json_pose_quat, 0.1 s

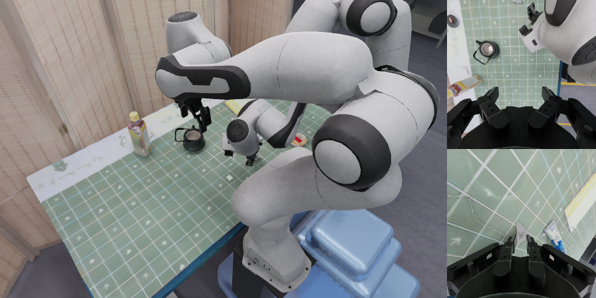R 287 13 42, 21 -50 -84, 55 -65 53, 21. L 336 250 312, 3 -2 -100, -100 0 -3, 85. Camera -243 631 929, 52 -45 -73, -66 -75 0
{"right": {"position": [0.287, 0.013, 0.042], "rotation": [0.284, 0.907, 0.309, 0.019], "gripper": 0.021}, "left": {"position": [0.336, 0.250, 0.312], "rotation": [0.003, -0.706, 0.708, -0.017], "gripper": 0.085}}

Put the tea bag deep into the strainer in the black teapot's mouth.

{"right": {"position": [0.292, 0.014, 0.031], "rotation": [0.276, 0.910, 0.307, 0.030], "gripper": 0.020}}
